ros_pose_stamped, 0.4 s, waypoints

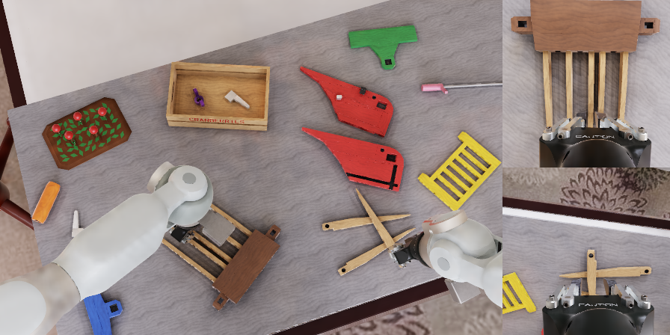R 371 -339 150, 25 5 -97, -20 98 0, 37. L 511 50 99, 3 3 -100, -62 78 1, 16. Camera 164 15 1458, 32 -8 -95, -25 -97 0
right_pose: {position: {x: 0.3707, y: -0.3394, z: 0.1504}, orientation: {x: -0.100, y: 0.986, z: 0.014, w: 0.130}}
right_gripper: {position: 0.0370}
left_pose: {position: {x: 0.5113, y: 0.0498, z: 0.0992}, orientation: {x: -0.329, y: 0.944, z: 0.009, w: 0.018}}
left_gripper: {position: 0.0163}

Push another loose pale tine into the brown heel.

right_pose: {position: {x: 0.3844, y: -0.3371, z: 0.1073}, orientation: {x: -0.100, y: 0.986, z: 0.014, w: 0.133}}
right_gripper: {position: 0.0380}
left_pose: {position: {x: 0.5113, y: 0.0496, z: 0.0993}, orientation: {x: -0.328, y: 0.944, z: 0.009, w: 0.018}}
left_gripper: {position: 0.0154}
